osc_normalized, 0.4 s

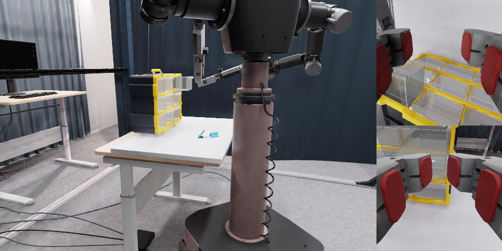R 589 -60 249, 54 77 -34, 82 -57 -1, 26. L 431 20 298, 36 -21 -91, -71 57 -41, 72. Camera -808 679 355, 88 -42 -23, -43 -90 0

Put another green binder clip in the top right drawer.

[0.000, 0.000, 0.000, 0.000, 0.000, 0.000, 0.52, -0.086, 0.025, -0.101, 0.000, 0.057, 0.002, -0.35]
